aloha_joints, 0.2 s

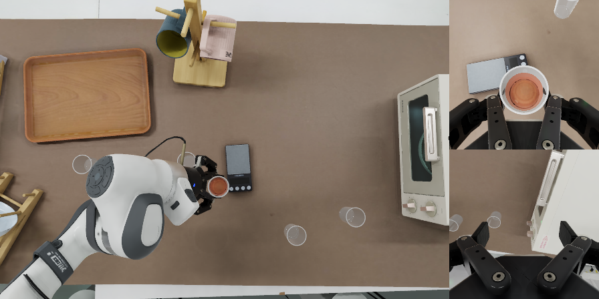R joints -3 -5 0 -93 -3 83 -15, 502 -452 373, -8 -5 -100, 22 -98 3, 87. L joints -40 2 -5 -130 -49 141 95, 407 -1 107, -8 -54 -84, -99 13 0, 50. Camera 434 -16 865, 9 0 -100, 0 -100 0
[-0.692, 0.038, -0.093, -2.276, -0.847, 2.461, 1.655, 0.57, -0.061, -0.091, 0.004, -1.615, -0.060, 1.450, -0.256, 1.00]

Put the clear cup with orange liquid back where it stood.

[-0.686, -0.092, -0.088, -2.427, -0.924, 2.432, 1.777, 0.58, -0.061, -0.091, 0.004, -1.615, -0.060, 1.450, -0.256, 1.00]
